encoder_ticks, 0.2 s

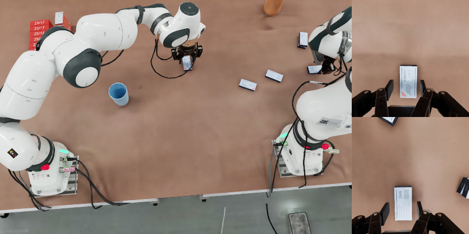R joints -15 7 -11 -160 7 167 -123, 337 -703 32, 0 0 -100, 100 2 0, 58. L joints -49 55 -10 -73 11 126 -64, 421 -87 32, 0 1 -100, 5 -100 -1, 58. Camera -277 4 1184, 34 -2 -94, -8 -100 -1
1872,2132,1926,232,2130,3949,643,58,1489,2672,1929,1213,2172,3482,1322,58

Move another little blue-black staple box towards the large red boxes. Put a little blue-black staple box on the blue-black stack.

1871,2141,1930,232,2140,3957,640,58,1489,2675,1928,1213,2172,3486,1323,58
